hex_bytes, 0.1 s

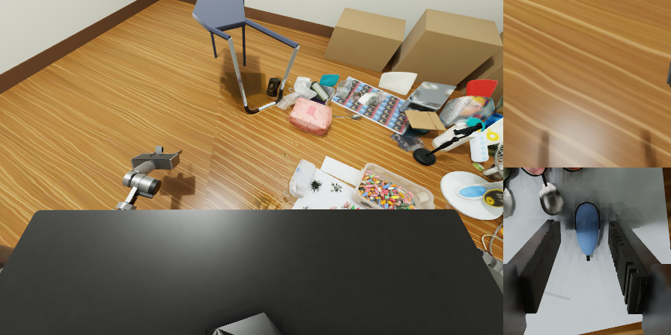R 585 804 -5, 0 100 0, 64 0 -76, 26. L -396 718 455, -1 65 76, 100 1 0, 92. Base. Camera 833, 1 89 46, 100 -1 0

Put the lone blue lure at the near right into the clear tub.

7FD8068298018007F1BBD800800800800800800000800800800
